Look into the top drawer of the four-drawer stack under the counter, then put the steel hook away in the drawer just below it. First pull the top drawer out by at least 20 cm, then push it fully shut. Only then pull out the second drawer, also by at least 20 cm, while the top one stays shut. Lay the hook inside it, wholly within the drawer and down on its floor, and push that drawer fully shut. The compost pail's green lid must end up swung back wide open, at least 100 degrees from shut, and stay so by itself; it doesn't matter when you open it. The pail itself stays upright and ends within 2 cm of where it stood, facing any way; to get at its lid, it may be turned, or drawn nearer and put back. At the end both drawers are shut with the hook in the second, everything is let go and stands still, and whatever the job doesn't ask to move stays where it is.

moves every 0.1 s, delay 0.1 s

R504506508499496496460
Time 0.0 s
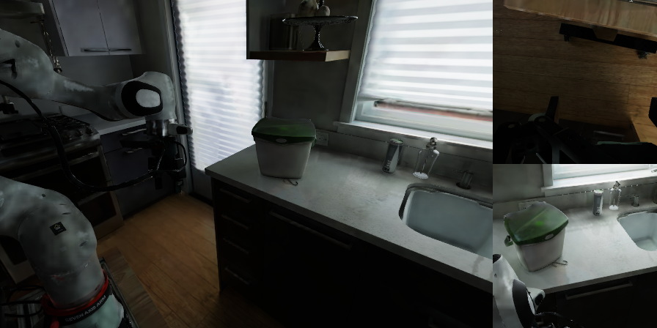C526 R440602408504596471418520554088e375509329

R509511515499493493460
R515519525498488488460
R518525530497485484469
R514521523497489488480
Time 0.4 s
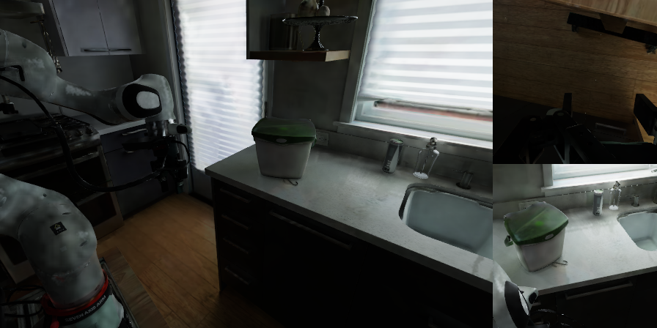C526 R444605414516595472415528545054e377508333

R514522524497489487490
R517523527498487486500
R515518522498490488500
R515521524498489487500
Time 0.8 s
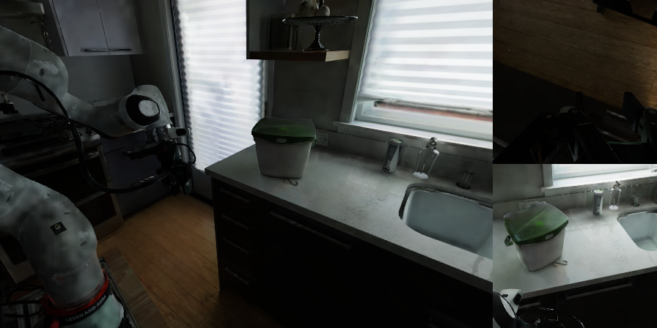C526 R448611422531591472414540533044e380506339

R518523527498487485500
R516519521499490488500
R517522523498489487500
R520523527498488486500
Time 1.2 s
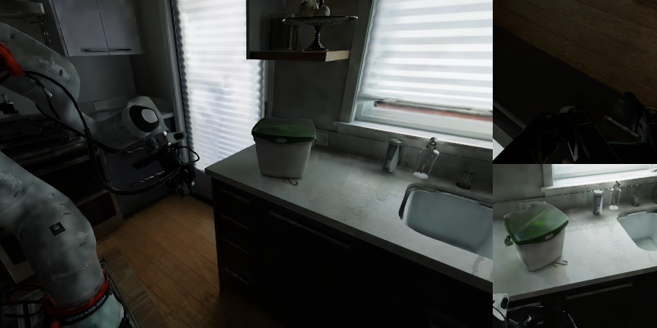C526 R452617430546585476417551522044e384504347

R517519522499490488500
R516522526499489488500
R519522530499488487500
R516517526499490489500
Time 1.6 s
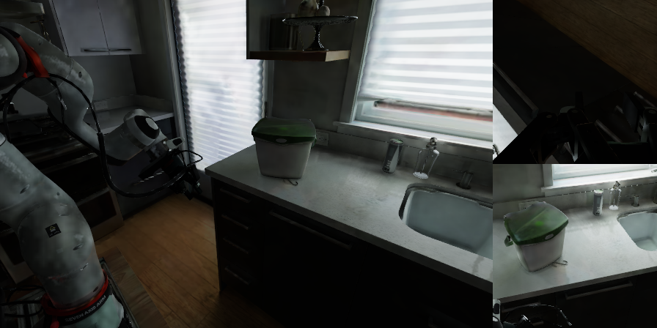C526 R457622437561577482423564509044e388503355

R516520530499489489500
R518522535499488487500
R515518530500490490500
R516522531499490490500
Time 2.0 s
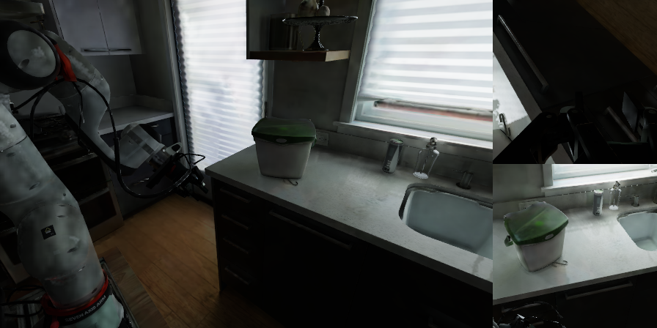C526 R460627443572569489431572500044e395504363

R519522534499489487500
R516517529499491489500
R516521531499490489500
R518522535499488487500
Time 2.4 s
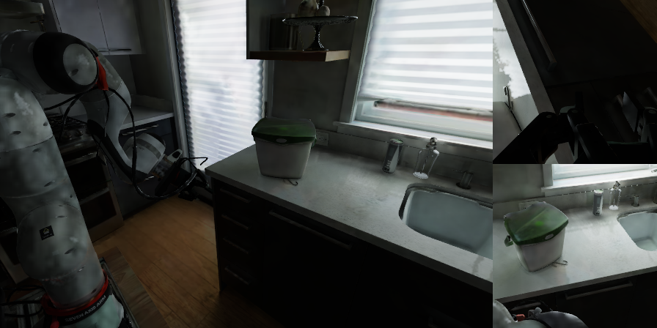C526 R465633451580560497440580490044e406506372

R515517529500491489500
R514522531499490488500
R515522534499489487500
R512518530500490488500
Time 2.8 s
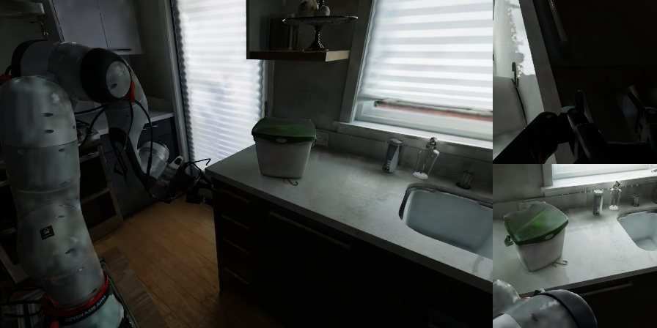C526 R469638459587549507452586482044e416511382

R513520527500491489500
R513518525500492490500
R513515523500492490500
R511513521500493491500
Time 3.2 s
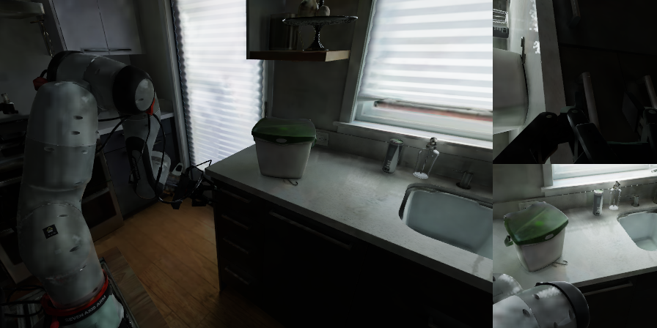C526 R473644468591539517466591476044e424518391

R508509515500496494500
R507507513500496495500
R506504511501497495500
R507503511501496494500
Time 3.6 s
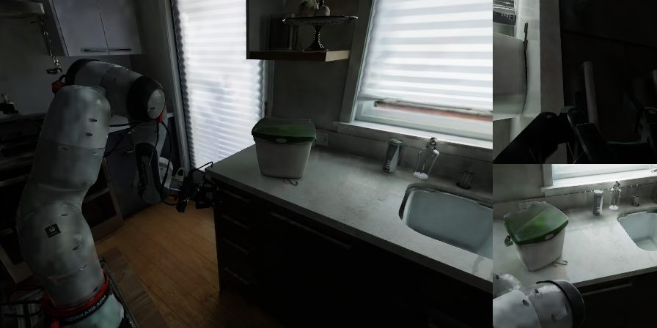C526 R474646472591535521471592473044e428522395

R506504510501496495500
R506505509501497495500
R506505509501497495500
R506504508501498495500
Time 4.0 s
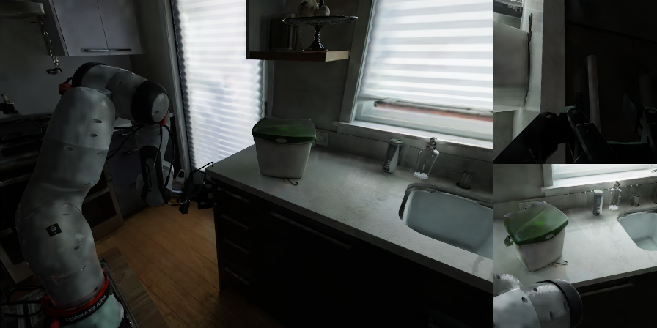C526 R476648474592531524476593472044e429524397

R504503506501498497500
R503501504
R503499503
R503498502
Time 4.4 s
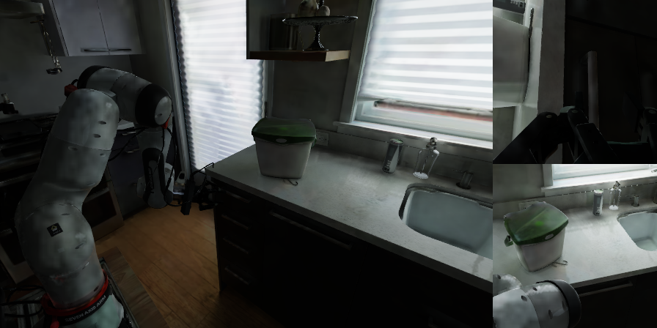C526 R476649475592530526478593472044e430526398

R503498502
R502499501
hold
hold
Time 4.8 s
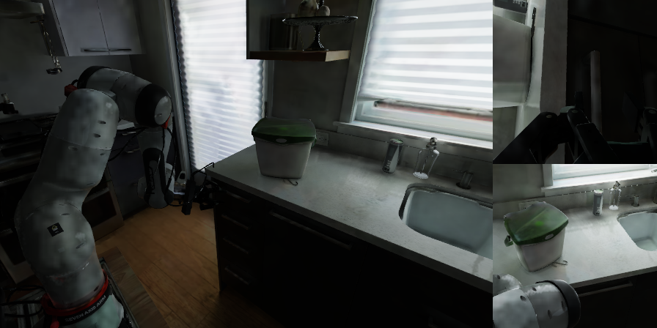C526 R477648475592529526479594472044e429526399

hold
hold
hold
R509507509
R518514519
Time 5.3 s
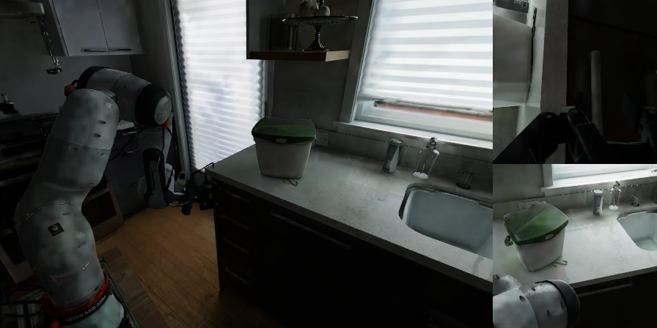C526 R477648476592528527479594473044e430527400

R518515520
R522519525
R523520530
R518516526
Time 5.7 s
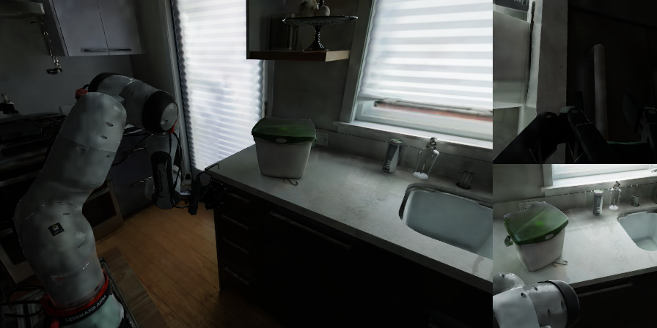C526 R483652482593527527480595475044e433531403

R514514523497500501500
R510513519497500501500
R506509514497499501500
R504507510497499502500
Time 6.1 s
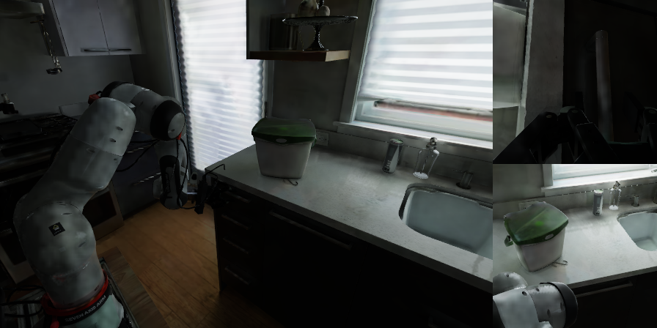C526 R487655487593526526480595476044e436536406

R502505506497499502460
R501503504497499502460
R500502503496499502460
R499502503496499502469
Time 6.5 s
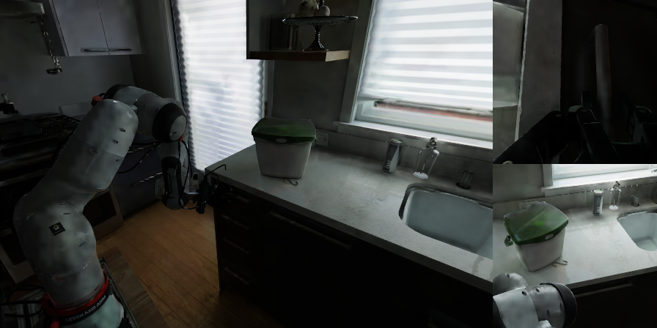C526 R488656489593526526480595475021e436537406

R500502501497499501479
R500501501498499501485
R500501501498499501485
R500501501498499501485
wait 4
R491501489
R481501477
R477501472
R469501461
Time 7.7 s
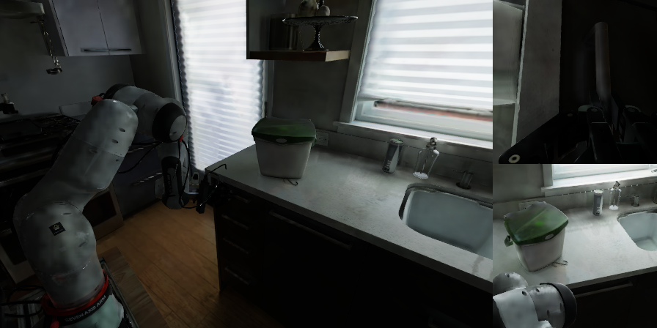C526 R487656488593527526480594474015e435536406

R462500452
R457500446
R463500453
R462500452
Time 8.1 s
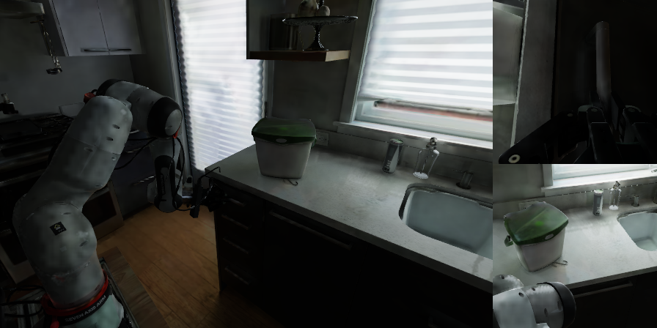C526 R481656480593526527481594473015e433533405

R461500451
R459500448
R465500456
R463500454
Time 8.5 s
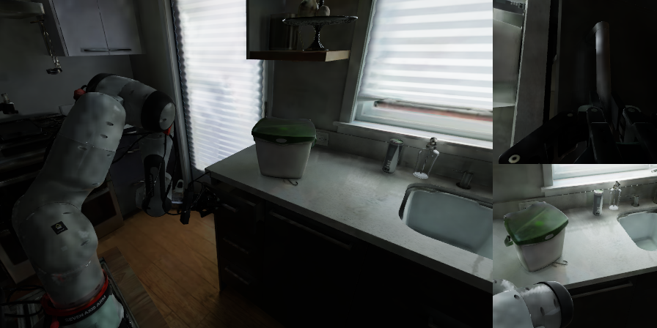C526 R474656471593526527481594473015e430530403

R462499453
R460499450
R466499457
R464499456
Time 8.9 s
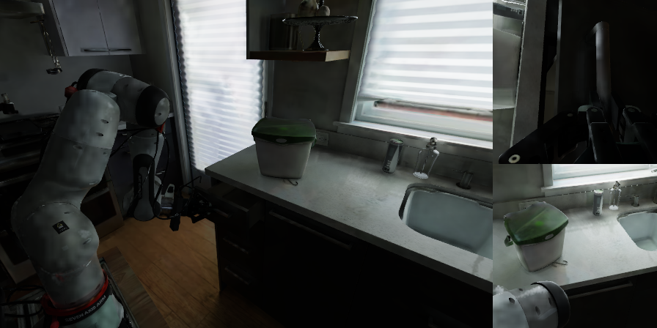C526 R467656461593526527481594473015e426527402

R463499454
R462499453
R467499459
R469499462
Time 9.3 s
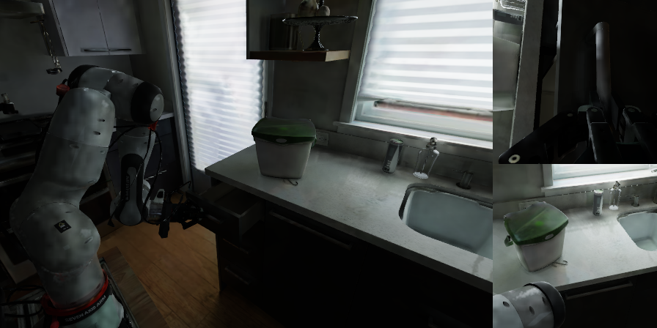C526 R458656451593527526481594473015e423525402

R472499466
R475499469
R477499472
R481498476
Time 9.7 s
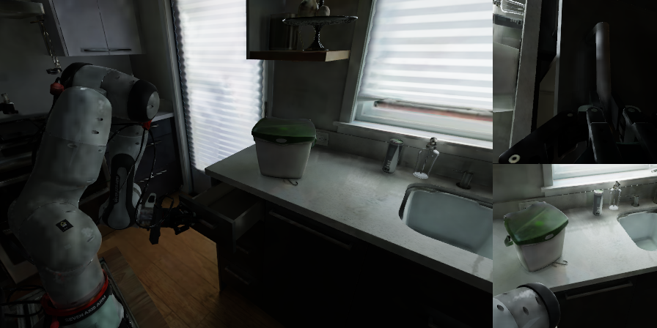C526 R454656444593527526481594473015e420524401

R487498484
R492498491
R495498495
R497498498
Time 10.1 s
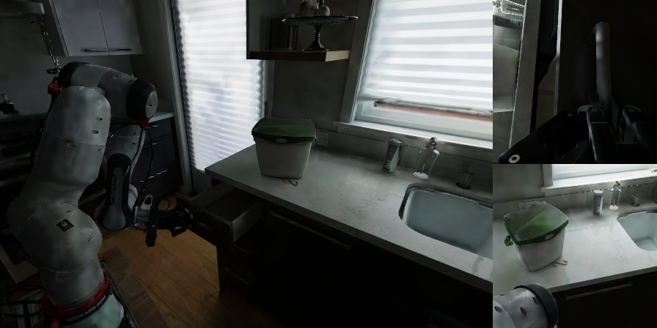C526 R452656443593527526481594473015e419523401

R499498500
R501498502
R501498502
R501498502
R501498502
R501498502
R501499502
R501498502
R500498502
R500498501
hold
